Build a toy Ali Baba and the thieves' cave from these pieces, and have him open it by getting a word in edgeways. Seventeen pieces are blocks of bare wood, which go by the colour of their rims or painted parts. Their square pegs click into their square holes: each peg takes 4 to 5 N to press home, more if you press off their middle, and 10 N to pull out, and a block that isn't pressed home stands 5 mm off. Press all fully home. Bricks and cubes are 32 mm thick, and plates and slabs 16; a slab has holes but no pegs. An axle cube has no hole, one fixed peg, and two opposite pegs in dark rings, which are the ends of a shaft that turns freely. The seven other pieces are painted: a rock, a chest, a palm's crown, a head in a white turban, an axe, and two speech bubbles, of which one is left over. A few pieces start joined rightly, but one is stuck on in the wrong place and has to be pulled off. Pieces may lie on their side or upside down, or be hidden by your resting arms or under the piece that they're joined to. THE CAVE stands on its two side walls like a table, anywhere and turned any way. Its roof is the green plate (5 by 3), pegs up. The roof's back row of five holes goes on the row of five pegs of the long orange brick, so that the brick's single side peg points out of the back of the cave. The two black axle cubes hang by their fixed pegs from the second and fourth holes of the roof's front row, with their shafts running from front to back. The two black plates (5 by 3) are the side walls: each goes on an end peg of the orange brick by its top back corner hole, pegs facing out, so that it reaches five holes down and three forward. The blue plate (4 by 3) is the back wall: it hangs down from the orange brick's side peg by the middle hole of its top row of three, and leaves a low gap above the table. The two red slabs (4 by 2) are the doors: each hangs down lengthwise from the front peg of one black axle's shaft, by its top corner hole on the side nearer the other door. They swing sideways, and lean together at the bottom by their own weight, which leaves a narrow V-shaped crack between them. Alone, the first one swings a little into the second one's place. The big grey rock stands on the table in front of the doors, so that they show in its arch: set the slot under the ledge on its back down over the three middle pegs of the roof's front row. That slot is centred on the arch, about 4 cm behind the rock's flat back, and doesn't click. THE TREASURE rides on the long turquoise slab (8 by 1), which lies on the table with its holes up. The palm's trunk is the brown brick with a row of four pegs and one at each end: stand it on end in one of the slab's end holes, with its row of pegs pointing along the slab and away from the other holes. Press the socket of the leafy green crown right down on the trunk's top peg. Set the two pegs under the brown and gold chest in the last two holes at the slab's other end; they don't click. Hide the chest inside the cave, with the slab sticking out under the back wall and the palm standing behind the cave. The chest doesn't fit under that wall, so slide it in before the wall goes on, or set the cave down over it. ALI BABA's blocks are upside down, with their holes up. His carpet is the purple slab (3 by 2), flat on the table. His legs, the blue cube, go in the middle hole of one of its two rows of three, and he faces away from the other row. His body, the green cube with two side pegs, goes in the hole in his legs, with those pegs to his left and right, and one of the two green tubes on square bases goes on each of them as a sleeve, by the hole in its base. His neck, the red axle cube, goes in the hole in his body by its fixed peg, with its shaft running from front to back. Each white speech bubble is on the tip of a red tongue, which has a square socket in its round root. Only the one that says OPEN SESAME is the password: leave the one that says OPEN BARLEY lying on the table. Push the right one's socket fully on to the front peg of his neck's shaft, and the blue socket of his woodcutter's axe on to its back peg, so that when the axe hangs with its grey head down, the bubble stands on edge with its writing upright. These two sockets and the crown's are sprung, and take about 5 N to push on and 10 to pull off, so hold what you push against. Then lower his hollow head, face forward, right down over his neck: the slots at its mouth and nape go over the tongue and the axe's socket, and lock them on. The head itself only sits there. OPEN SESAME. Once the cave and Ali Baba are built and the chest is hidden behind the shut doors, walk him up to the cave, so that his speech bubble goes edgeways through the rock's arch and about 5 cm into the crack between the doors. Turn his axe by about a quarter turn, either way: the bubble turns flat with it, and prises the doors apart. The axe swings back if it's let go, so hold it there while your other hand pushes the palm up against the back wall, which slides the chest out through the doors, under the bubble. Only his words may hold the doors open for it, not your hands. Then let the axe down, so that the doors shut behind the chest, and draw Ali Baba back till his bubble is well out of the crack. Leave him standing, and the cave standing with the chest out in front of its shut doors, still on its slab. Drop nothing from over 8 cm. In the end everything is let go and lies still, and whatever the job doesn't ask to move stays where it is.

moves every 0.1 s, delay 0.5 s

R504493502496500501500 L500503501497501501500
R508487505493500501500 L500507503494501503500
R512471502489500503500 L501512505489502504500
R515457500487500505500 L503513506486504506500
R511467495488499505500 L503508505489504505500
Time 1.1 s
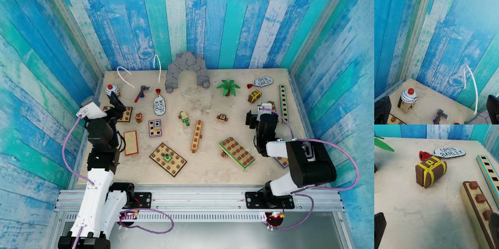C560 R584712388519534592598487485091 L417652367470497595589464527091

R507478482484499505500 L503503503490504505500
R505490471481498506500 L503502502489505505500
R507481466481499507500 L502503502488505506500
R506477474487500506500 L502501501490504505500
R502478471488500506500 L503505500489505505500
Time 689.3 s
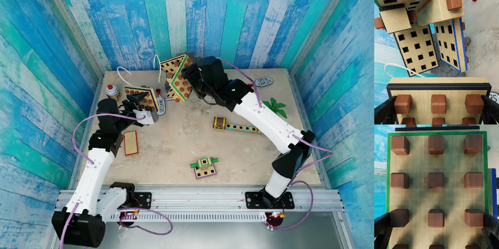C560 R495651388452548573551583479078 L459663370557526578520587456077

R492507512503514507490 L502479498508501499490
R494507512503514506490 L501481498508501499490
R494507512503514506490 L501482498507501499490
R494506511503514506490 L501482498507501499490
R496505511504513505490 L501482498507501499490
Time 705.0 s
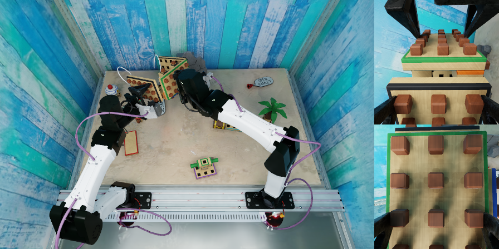C560 R487656390463540584523591466077 L464654373559513580523592468077

L500510500
L500510500
L500510500
L500510500
L500510500
L500509500
L500505500
L500502500
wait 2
L500499499
L500498499
hold
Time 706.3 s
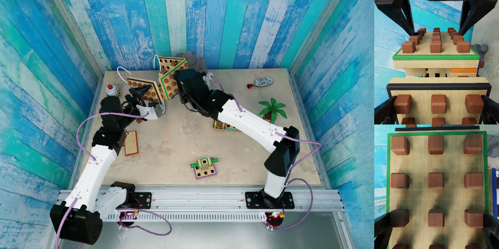C560 R487656390463540584523591466077 L464656373559515580523591466077

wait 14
L500498500
L500497500
L500497500
L500497500
L500497500
L500497500
L500497500
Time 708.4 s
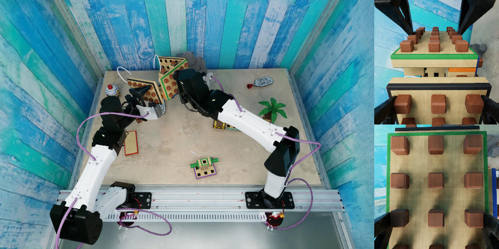C560 R487656390463540584523591466077 L463656373559516580523591465077

L500497500
hold
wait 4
R500500499
R499499498
R498499497
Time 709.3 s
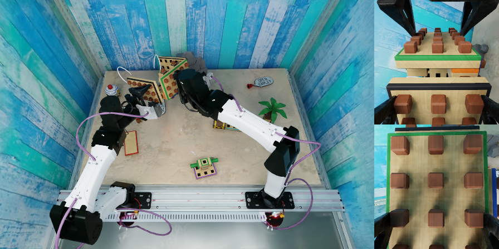C560 R487656390462540584523591467077 L463655373559515580523591466077

R497499496
R496499496500499500490
R497499496
R498500497
R498499498
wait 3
R496499496499498501490 L501501501
R492498493499496502490 L501502502501498500490
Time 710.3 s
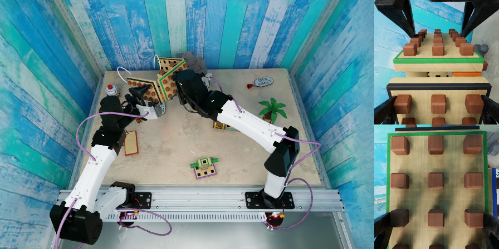C560 R486656389462540583523591467077 L463655373559515580523591466077

R488497491499495503490 L502502502
R485496488498493504490 L502503503501497499490
R481496485498491505490 L503504504502497499490
R478495482498489505490 L503505504502497498490
R474494479498488506490 L503505504502498499490
R471493476497486507490 L504505505
R468492474497484507490 L504506505
R466492472497483508490 L505506506
R464491470497482508490 L505506506
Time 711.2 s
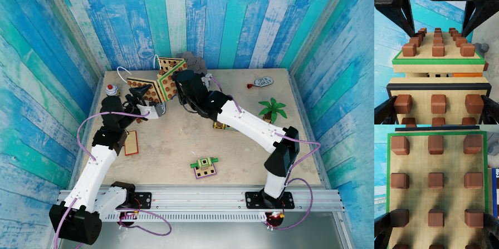C560 R486656389462540584523592467077 L464655374557515581523591466077

R462491468496481509490 L505507507
R460490466496480509490 L506507507
R458490464496479510490 L506507508
R457490464496479510490 L506508508
R458490464496479510490 L506507508
